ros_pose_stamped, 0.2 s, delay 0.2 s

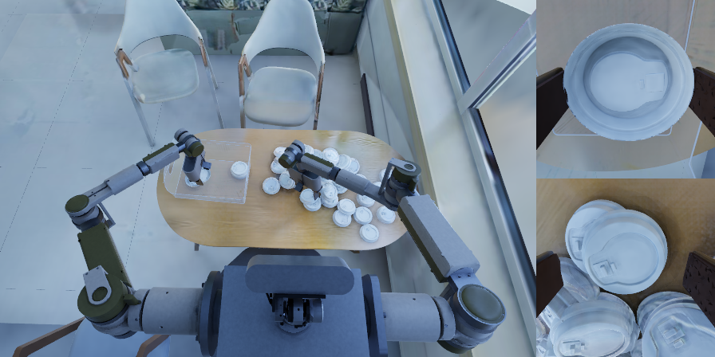R 500 -109 59, -17 -21 -96, 60 75 -27, 84. L 551 349 109, 0 -2 -100, -100 8 0, 81. Camera -18 35 1268, 43 2 -90, 3 -100 -1
right_pose: {position: {x: 0.4995, y: -0.1091, z: 0.0593}, orientation: {x: -0.329, y: -0.934, z: 0.128, w: 0.047}}
right_gripper: {position: 0.0840}
left_pose: {position: {x: 0.5507, y: 0.3488, z: 0.1092}, orientation: {x: 0.680, y: -0.733, z: 0.006, w: 0.005}}
left_gripper: {position: 0.0807}

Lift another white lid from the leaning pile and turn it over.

right_pose: {position: {x: 0.4996, y: -0.1091, z: 0.0595}, orientation: {x: -0.330, y: -0.934, z: 0.127, w: 0.047}}
left_pose: {position: {x: 0.5689, y: 0.4027, z: 0.0652}, orientation: {x: 0.681, y: -0.733, z: 0.000, w: -0.002}}
left_gripper: {position: 0.0408}
